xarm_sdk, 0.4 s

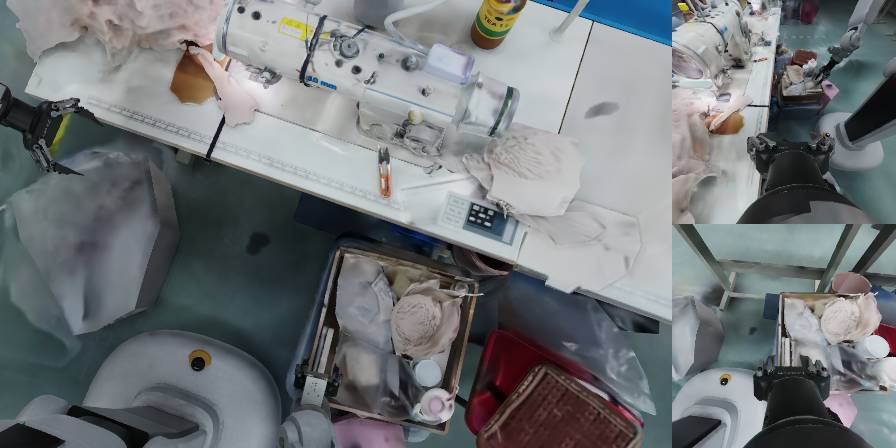R 267 -325 -172, 38 4 -92, 11 -99 0, 56. L 510 202 131, 0 -60 -80, -100 0 0, 96. Camera 381 -317 1211, 14 5 -99, 33 -94 0
right.set_servo_cartesian([266.7, -324.8, -172.1, 180.0, -22.6, 6.5])
right.set_gripper_position(472)
left.set_servo_cartesian([510.4, 202.3, 131.1, 179.7, -36.9, -89.9])
left.set_gripper_position(804)

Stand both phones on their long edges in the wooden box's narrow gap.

right.set_servo_cartesian([267.7, -324.3, -160.5, 180.3, -23.2, 5.9])
right.set_gripper_position(500)
left.set_gripper_position(808)
